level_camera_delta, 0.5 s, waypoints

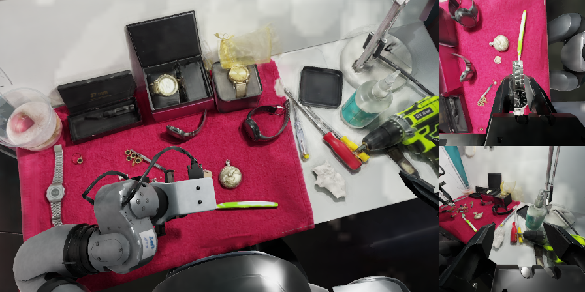R 330 536 139, -66 28 70, 74 7 67, 80. L -57 595 77, 39 91 14, 15 8 -98, 18. Camera 699, 0 96 29, 100 0 0

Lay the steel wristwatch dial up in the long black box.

L433473641534483515486
